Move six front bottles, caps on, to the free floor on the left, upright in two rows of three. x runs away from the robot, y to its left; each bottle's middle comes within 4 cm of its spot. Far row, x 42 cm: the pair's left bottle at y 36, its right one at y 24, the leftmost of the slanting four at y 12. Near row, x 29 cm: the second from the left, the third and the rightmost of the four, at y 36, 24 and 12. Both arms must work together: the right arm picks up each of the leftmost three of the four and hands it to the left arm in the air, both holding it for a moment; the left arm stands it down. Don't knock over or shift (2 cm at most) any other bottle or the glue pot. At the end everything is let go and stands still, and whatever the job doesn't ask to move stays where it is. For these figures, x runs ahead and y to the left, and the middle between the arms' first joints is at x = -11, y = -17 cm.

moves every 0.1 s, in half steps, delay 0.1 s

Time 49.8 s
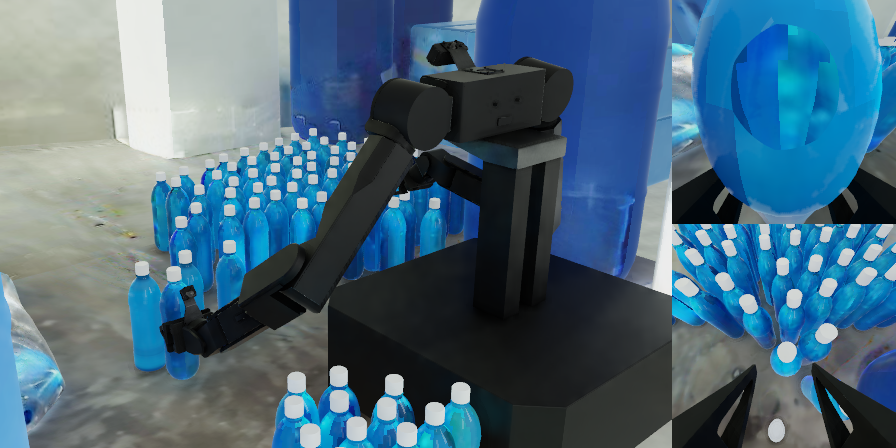C520 R546662769455566560580500560064e633653705 L409698634439520576578498563069e480632564

L486504473
L486502476
L490500481
L495498491
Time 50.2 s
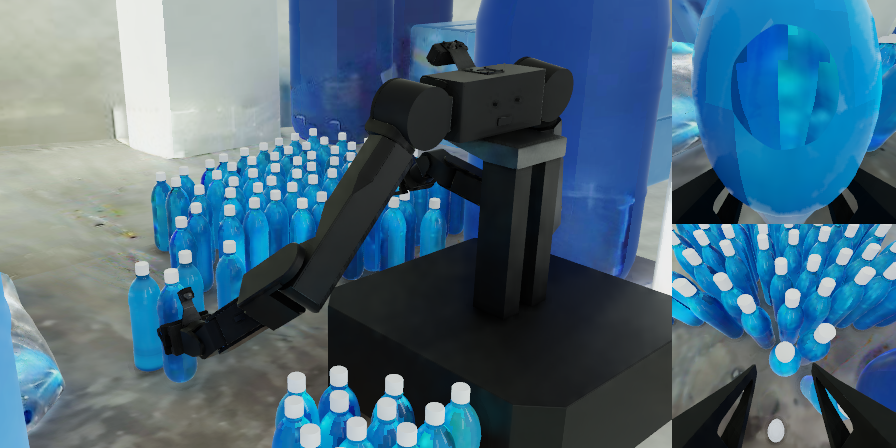C520 R546662769455567560580500559064e633653704 L407698632438521575577499564069e480632564

L501504496
L504506498
L503506497
L504504498
L504504498
L503502500
L503502500
L503502500
L503504500
L503502500
R495508506 L503508500
R491514511 L503512500
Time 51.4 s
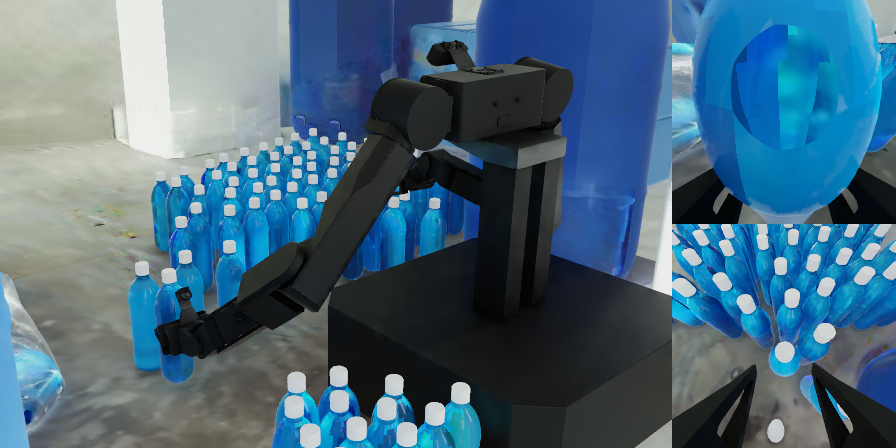C520 R546663770455566560581500559064e632653704 L407698631437521575577499564069e480631564

R484532523498502499500 L503524500
R476540532 L503534505
R472540534497500497500 L503534515
R474532531 L500526521
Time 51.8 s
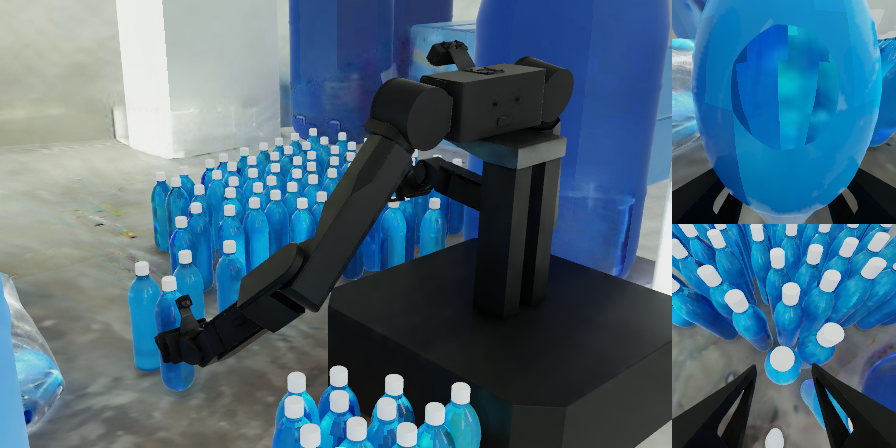C520 R545669774457567560581500558064e630653705 L407703629437522574576499565069e480632566

R478520520 L497514516
R481514510 L496508515
R485502503500498500460 L498504514499502502529
R487494503500498500460 L500500518500502503529
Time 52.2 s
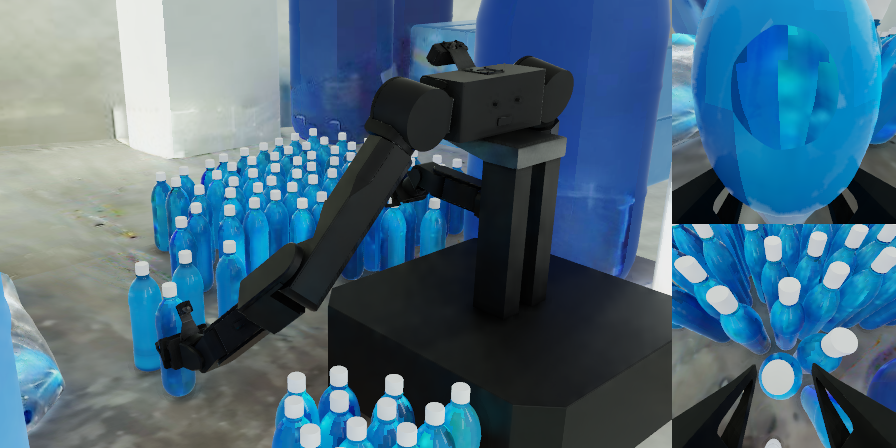C520 R543674777458568560582500557057e627653707 L407705629436522574576499565069e479634569

R487490500502496501460 L502500520502504501526
R490490502502498501470 L510512513497504497507
R490490502502498501471 L512520507494502498500
R490490502502498501471 L512516505
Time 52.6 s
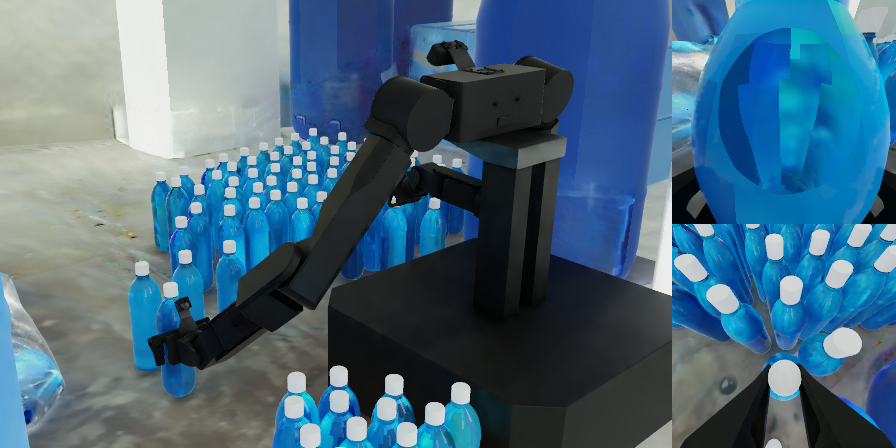C520 R542675777458568560581500558030e627653707 L405703631436519575576500565095e478633570

R492490504 L509512502
R495480503 L514510496
R496472505 L520506488
R495448503 L537500468
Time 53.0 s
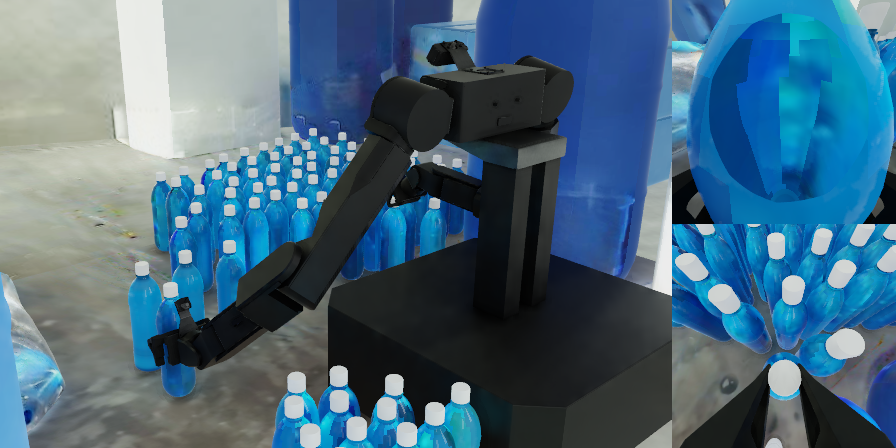C520 R542675777458570559581500558030e626653708 L406703631436520575576501565096e480633568

R495422503 L551496449
R486408498509494505490 L552490434
R477396499514490509490 L544480435
R467406493515484513490 L549476466503506500500
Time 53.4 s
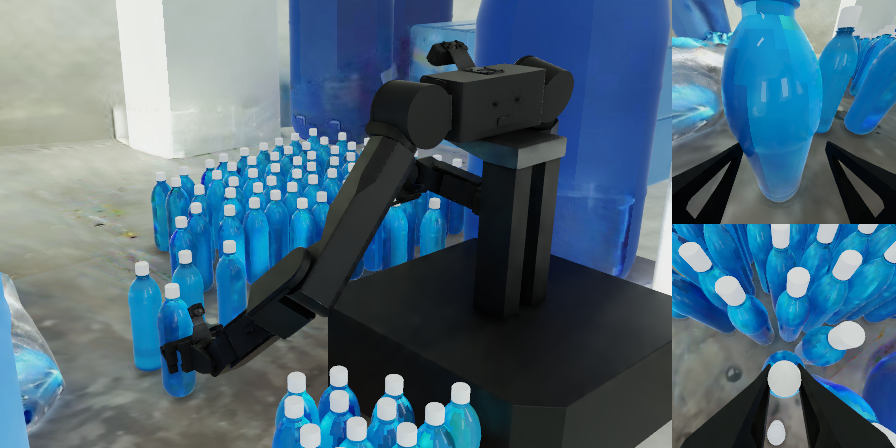C520 R541670773460574553580500560030e626652709 L416703622437521575577500564096e484632559

R463422479514480512490 L554480488501510498500
R460442467511478509490 L556480518503514500505
R457448458509476508490 L554480535502518501505
R457448458509476508490 L555484543500520500500
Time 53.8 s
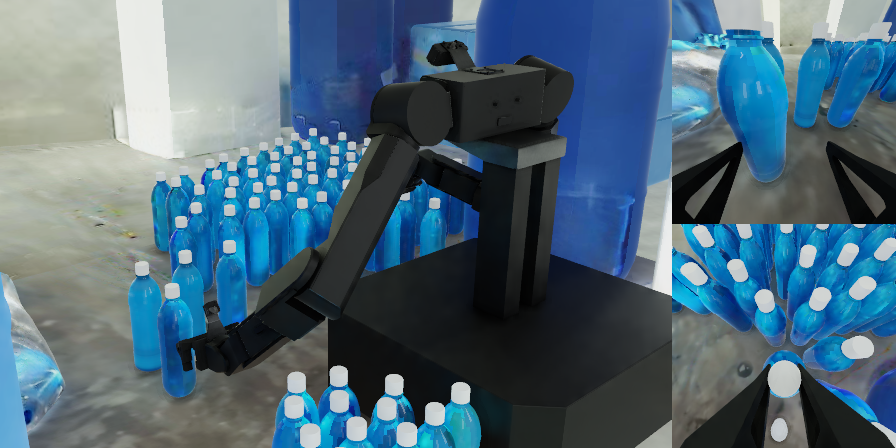C520 R535666766451573548570500571030e626651710 L425700624443520580581500558099e487629553

R457448461509476508490 L560486547500522500500
R454448461509476508490 L566488552500524500500
R452448460508476509490 L566492552500522497500
R450444463509476511490 L563494550498522499500
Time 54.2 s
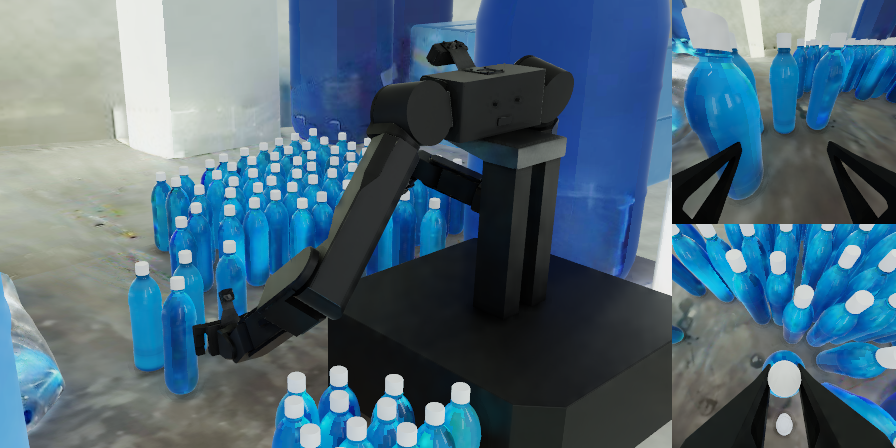C520 R528666757445574539558501581030e625651711 L435697635455520587589500546099e487629552

R449442465509476511490 L561494549498522499500
R447444464507476511490 L557492553500520497500
R445446459507474511490 L555488559501522498500
R444448458507474511490 L551484566503522500500
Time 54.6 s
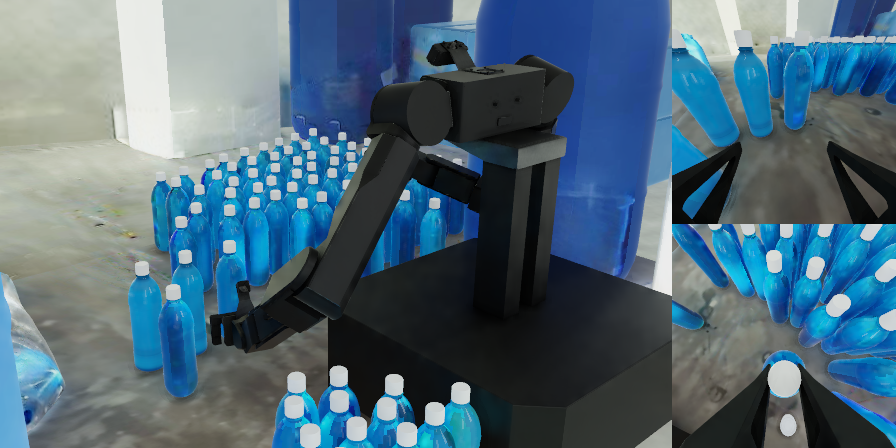C520 R522665750440574531546501589030e623650713 L444697642466522591594500535099e487629553

R442452457507476511490e465500507 L547484565503520500500
R442454460505478509490e461500506 L550486565503520500500
R442460460502478510490 L554490569503520500500
R443462462504476508490 L553488571504520498500
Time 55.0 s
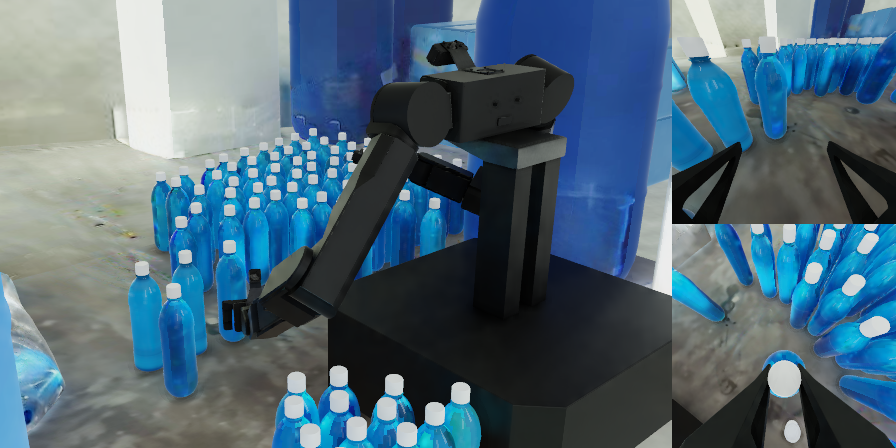C520 R513662741435573520531501595030e618650714 L452695653478522595598501522099e485630557

R444464464505476509490 L552488569504520498500
R443464462504478508490 L549488567501520498500
R444464461502478510490 L549488570501520498500
R441464458502476510490 L549488570503522500500
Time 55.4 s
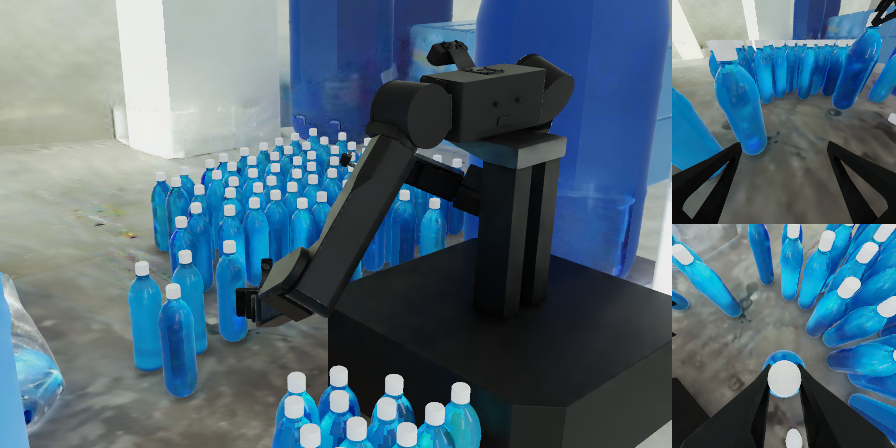C520 R504662732432573508513501599030e612649717 L461693667493522597600501507099e483634564

R441464461504476508490 L547488571504522498500
R440464463504476508490 L544492568501520498500
R441462461502476510490 L541496566500518500500
R441464458501478508490 L540498562500518500500
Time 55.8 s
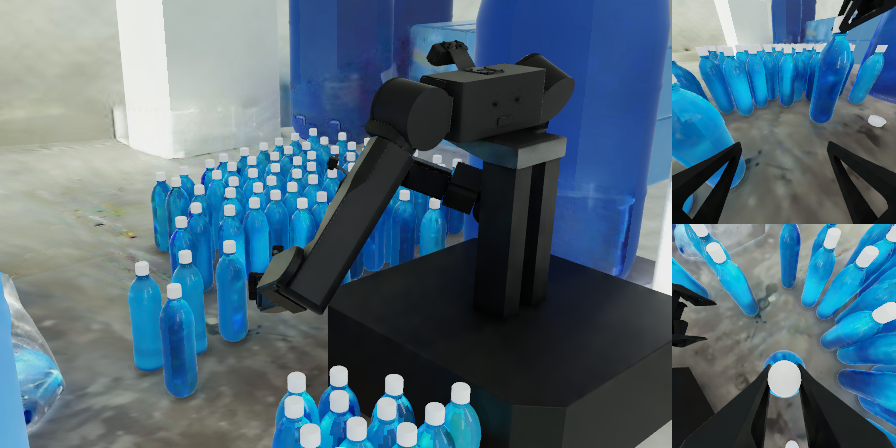C520 R497662725432573498498501600030e605647719 L468690679506520598600501494099e480636571

R444466461501480508490 L536502556500516497500
R457466474501486508490 L523504538498510499500
R461464481501488508490 L518506531498508499500
R464466483502488510490 L518508525498510499500
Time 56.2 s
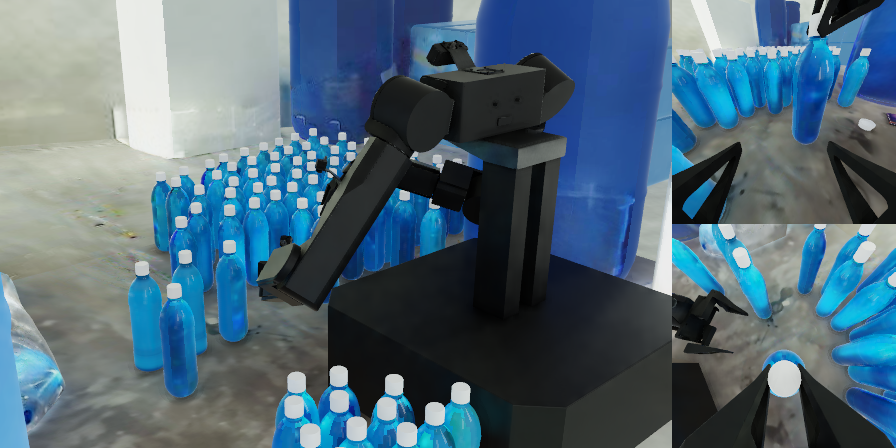C520 R490662718433574489486502599030e598645720 L474689689516520597599500484099e479638579

R463464482502488510490 L517506530498508499500
R467462483502490510490 L514504524498506499500
R469462484499492510490 L513506516
R472462487499494510490 L511510512497504500500
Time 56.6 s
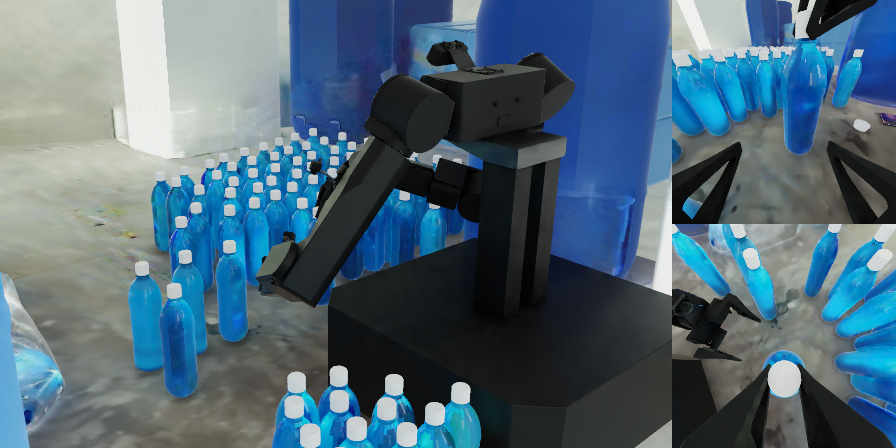C520 R487662715434574485480502598030e595643721 L477688695521520596598500478099e478639584

R473464488501494508490 L513508513
R473462485502492510490 L511506515498504499500
R473460488501494511490 L511504512
R475460489501496511490 L508506512500504500500
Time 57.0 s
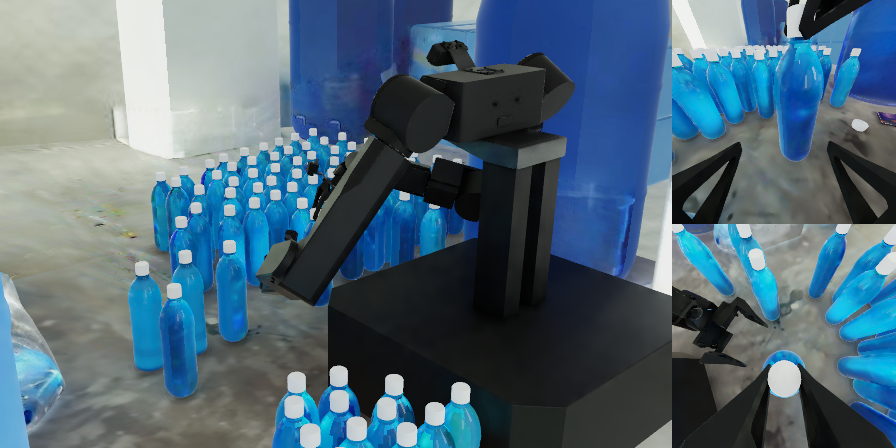C520 R485663714435574483477502597030e593643722 L478688697524520595597500476099e477639586

R475462489499494510490 L509506511
R476462491499494510490 L506508508
R478460495501498511490 L506506502
R481460495502498510490 L503508500
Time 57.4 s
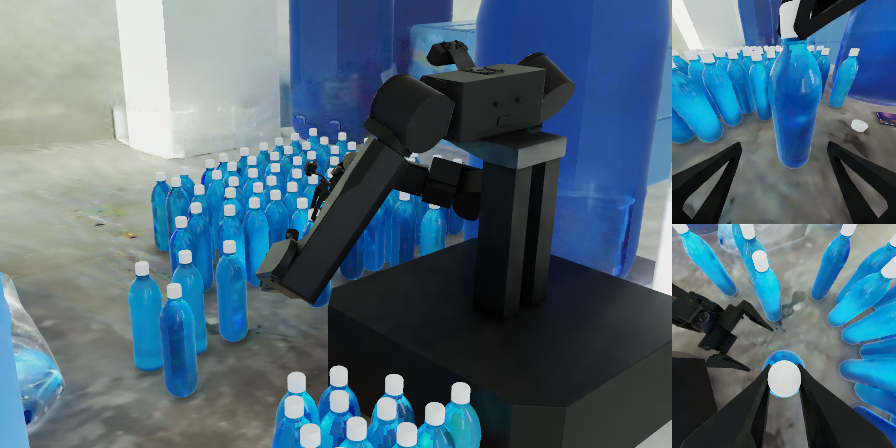C520 R484663713435574482475502597030e592642722 L479688698525520595597501475099e477639588

R482460493502498510490 L503506500
R481460495502498510490 L503506500
R481460495501498511490 L506506500
R484462497502498510490 L503506500
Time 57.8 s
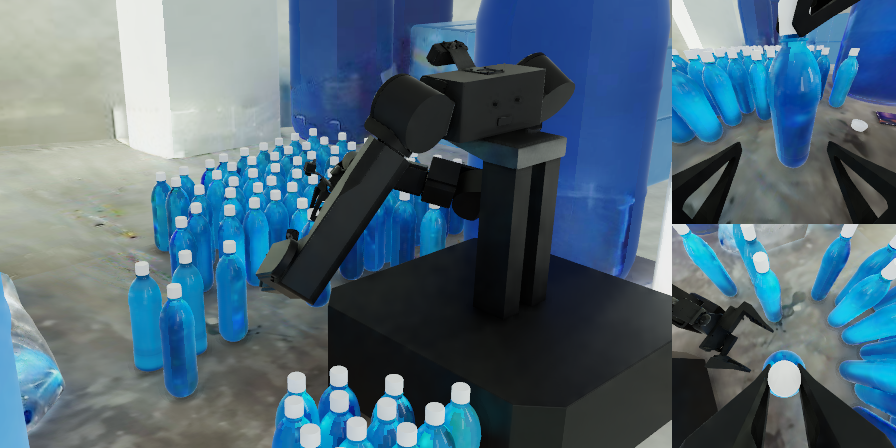C520 R483662713435574481475502597030e591642722 L479688698525520595597501474099e477639588

R493472499502500507490 L503504500
R497484500
R500494500
hold
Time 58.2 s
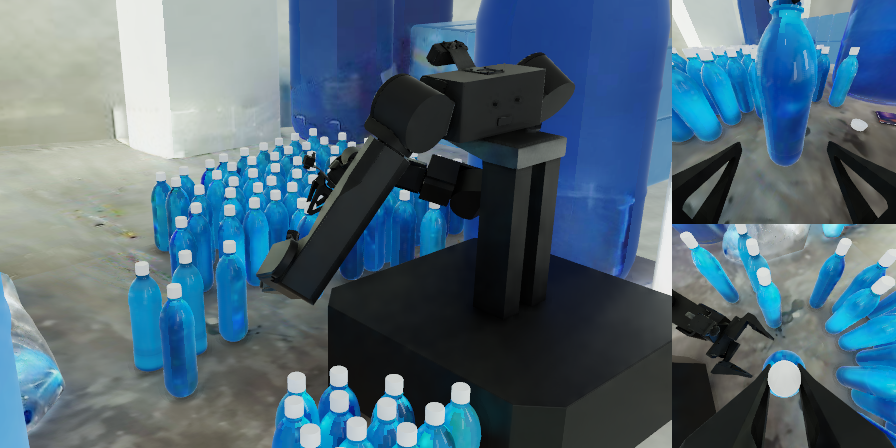C520 R482658712432571482474501597030e590642722 L479689698525520595597500474099e477639588

hold
L504500508
L506498515
L510496535
L511494549
L512494557
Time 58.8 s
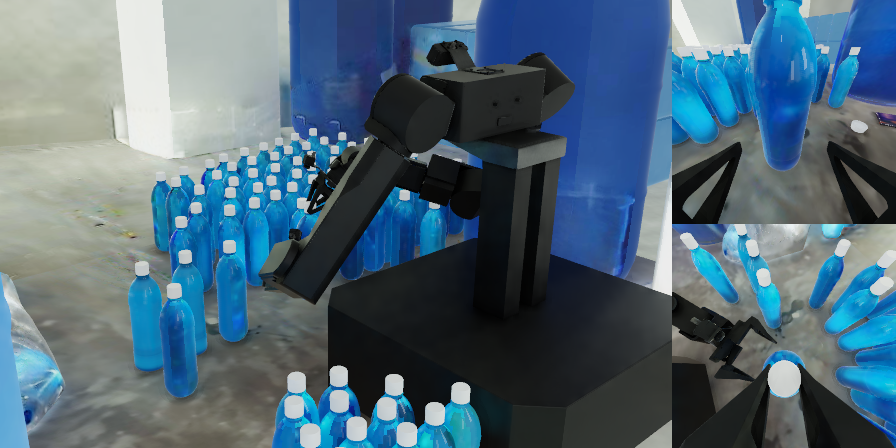C520 R482657712432571482474500597030e590642722 L481689704525520595597500474099e478641592

L513496556
L508500546
L506502539
L504502527
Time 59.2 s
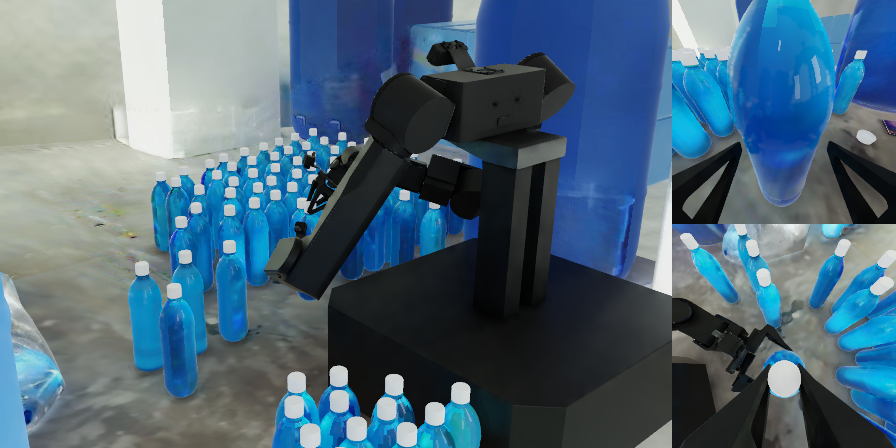C520 R482657712432571482474500597030e590642722 L484688712526520595597499474099e479643599

L501502517
L499502507499500502460
L495500503499500502460
L496498502499500502460
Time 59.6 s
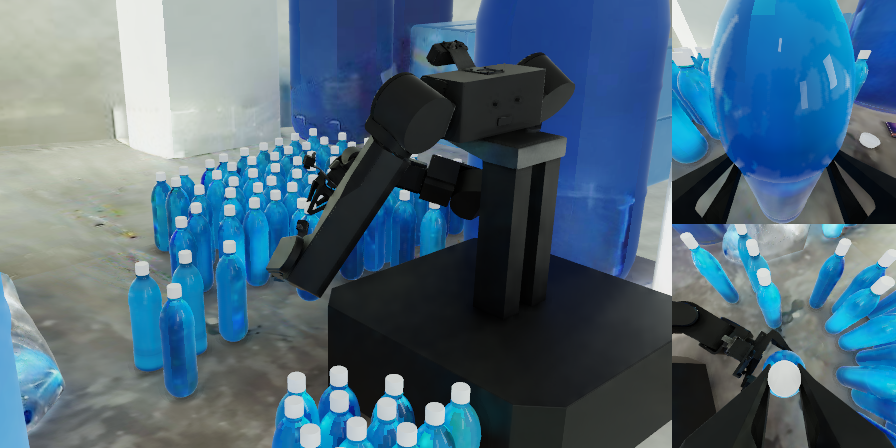C520 R482658712432571482474501597030e591642722 L484689715525520595597499474070e480643602

L496498502500500500460
L497498500500500500460
L497498500500500500460
hold
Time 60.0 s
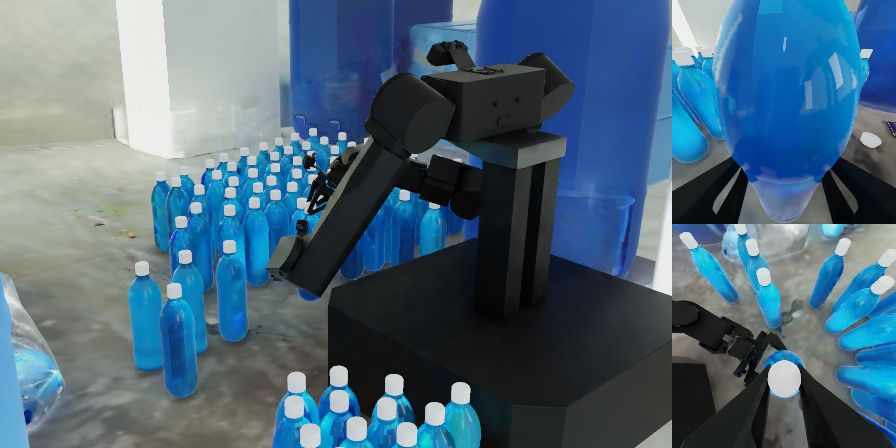C520 R482658712432571482475500597030e590642722 L484689715525521595597499474069e479643602

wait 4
R499500502500500500535
R499500502500500500535
R500502503500500500532
R509524505500500494511 L501478508507500501490
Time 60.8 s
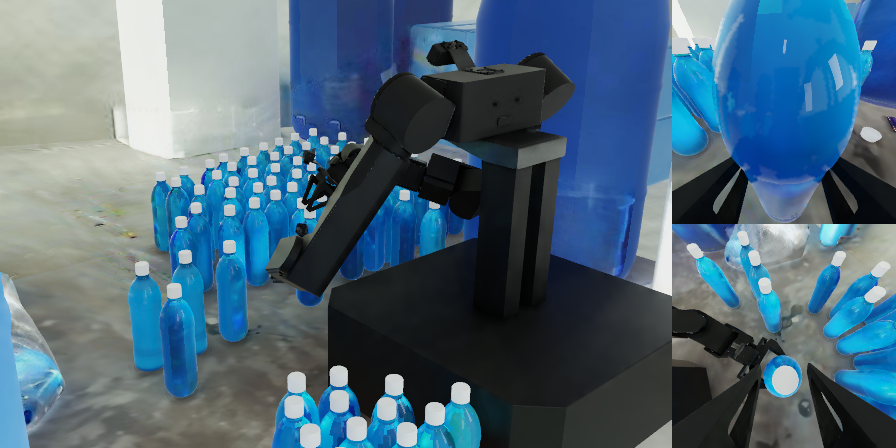C520 R480653712429568482474499597063e590642722 L484693714525525594597499475069e479643602

R512532505499500492500 L502474510507502501490
R509526505499502492500 L502476510507502501490
R509524505500502494500 L498480509
R513516506 L495488506
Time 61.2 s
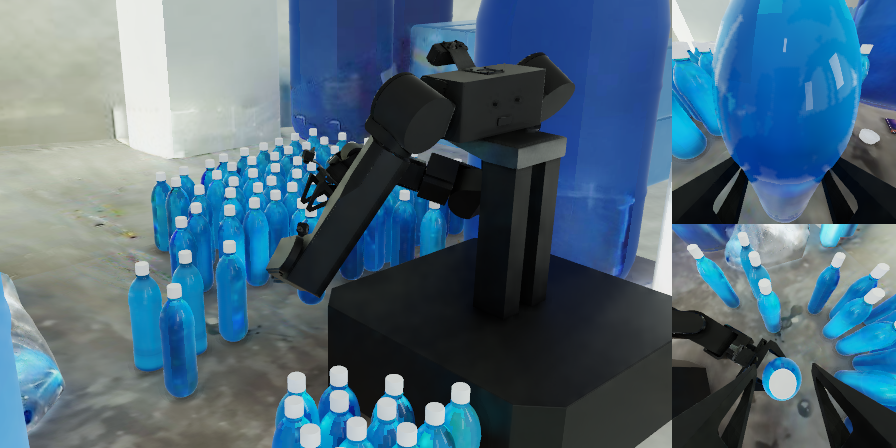C520 R480654712430569482474499597064e590641722 L485690715526522594596499474069e479643602

R517508504 L495492503
R529496506 L491494495502496501490
R538482508 L489494488502494501490
R548478517499508504500 L486498470500490500490
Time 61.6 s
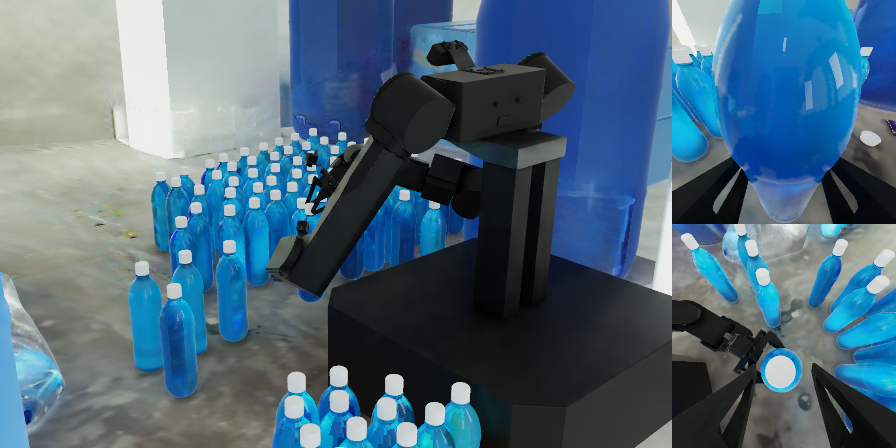C520 R484656713432571482474501597064e593642722 L484689715525521595597500475069e480643601

R553478526499516507500 L483512449497488497490
R561490530499520507500 L479518435497486495490
R562494531501522508500 L477520434495484496490
R566494537502526510500 L475510440498484496490
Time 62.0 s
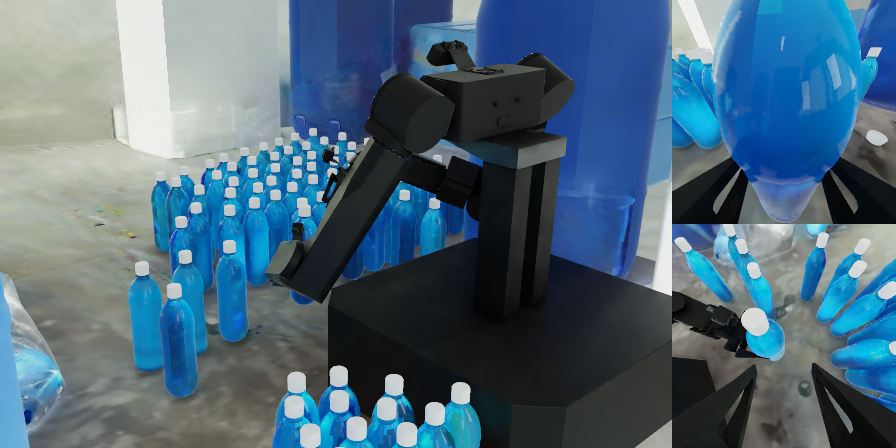C520 R496656720429569490488501599064e606645721 L478689706515522596599501484069e480643593

R564492535502526510500 L478504442500484497490
R564492533501524508500 L477506444500484497490
R563490534501524508500 L476510441500484497490
R564492538504526508500 L472512440500484497490
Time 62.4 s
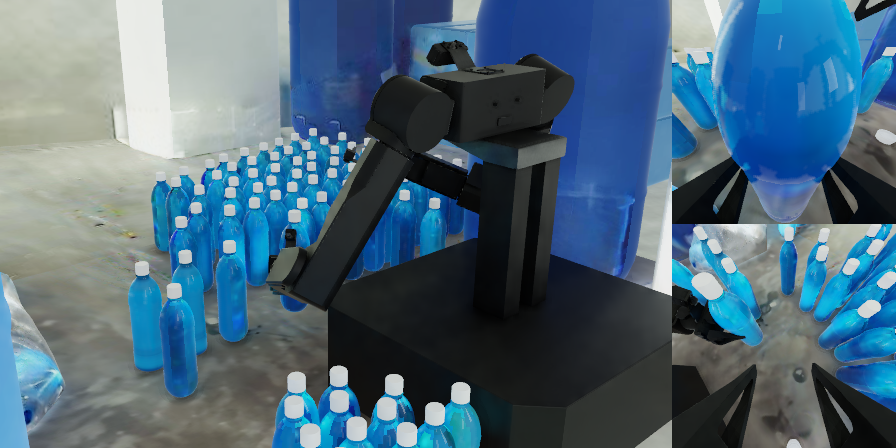C520 R507657726426567502503501600064e617649717 L473689699506521598600501494069e482642584

R564494538504526508500 L470512439498484496490
R564494535502524510500 L469514440497484497490
R566492537504524508500 L469514440498484496490
R567494538505526507500 L469514440498484496490
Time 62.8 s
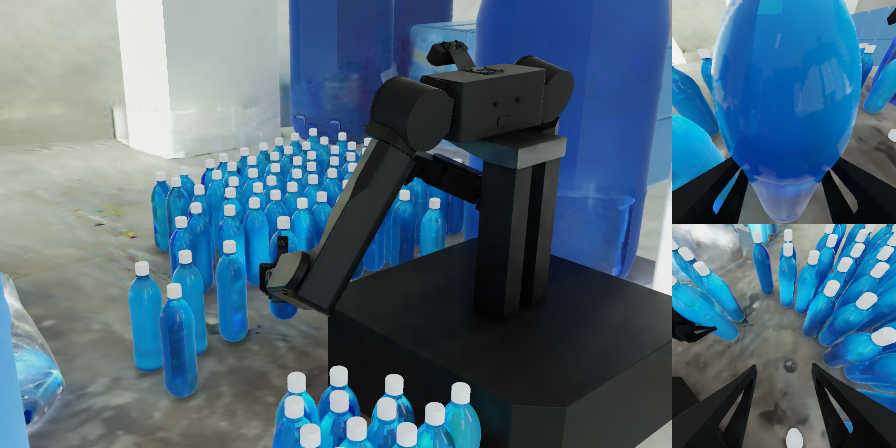C520 R521658735425563518523501597064e630650710 L466690688494520598600500506069e484641576

R563494537504526508500 L466514441498482499490
R564494535504526508500 L465516439498482499490
R566494537505526507500 L465516442497484497490
R566494537505526507500 L465518442497484497490
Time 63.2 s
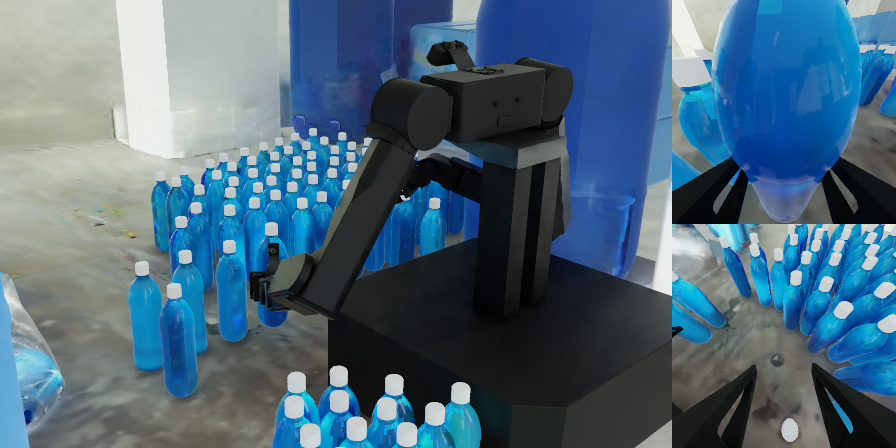C520 R532659742426560531539501592064e639651705 L460691681484520597599500516069e485640571

R564494538505526507500 L461518441497482497490
R566494540505526507500 L458522438497482497490
R567496538505526507500 L457524436496482499490
R567496538506526505500 L451530433494482498490
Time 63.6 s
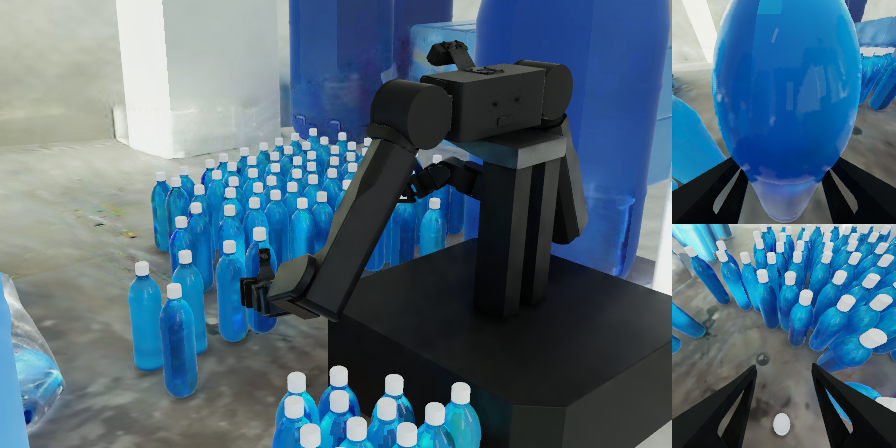C520 R546661751431556547557501582064e648650697 L452691672473518595596500527069e487638566

R566496537506526505500 L450532432493482496490
R564494538506526505500e522502461 L450534432491480498490
R566496540506526505500 L450532432494480498490
R564496538505526507500 L451532433494480498490
